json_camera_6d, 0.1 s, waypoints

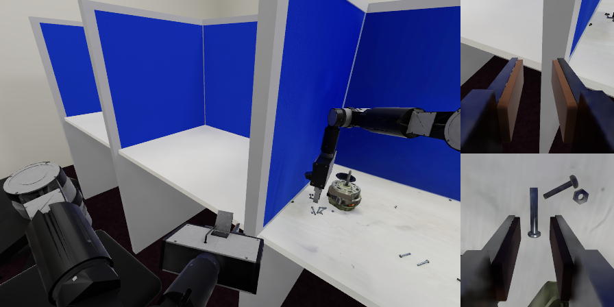R 308 157 781, -3 91 41, 54 -34 77, 18. L 2 156 461, 21 1 98, 97 13 -21, 17. Base. Camera 472, 3 -91 -42
{"right": {"position": [0.308, 0.157, 0.781], "rotation": [-0.843, -0.241, 0.480, 0.537, -0.336, 0.774], "gripper": 0.018}, "left": {"position": [0.002, 0.156, 0.461], "rotation": [0.130, -0.991, -0.021, 0.969, 0.131, -0.209], "gripper": 0.017}, "base": [0.000, 0.000, 0.000]}

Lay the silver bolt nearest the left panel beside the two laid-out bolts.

{"right": {"position": [0.308, 0.157, 0.780], "rotation": [-0.848, -0.241, 0.471, 0.529, -0.342, 0.777], "gripper": 0.000}, "left": {"position": [0.002, 0.155, 0.461], "rotation": [0.130, -0.991, -0.021, 0.969, 0.131, -0.209], "gripper": 0.017}, "base": [0.000, 0.000, 0.000]}
